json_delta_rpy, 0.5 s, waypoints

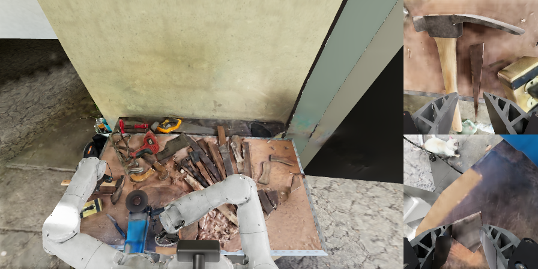R 193 144 57, -13 16 -98, 76 65 0, 34. L 443 571 117, 10 29 -95, -99 1 -10, 32. Camera -56 -7 1174, 64 0 -77, 2 -100 1

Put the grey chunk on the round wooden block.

{"right": {"position": {"x": 0.0, "y": 0.0, "z": -12.0}, "rotation": {"roll": 0.4, "pitch": 0.3, "yaw": 0.2}, "grip": 0.65}, "left": {"position": {"x": 0.1, "y": -0.2, "z": -0.6}, "rotation": {"roll": 0.0, "pitch": 0.0, "yaw": -0.1}, "grip": 0.42}}
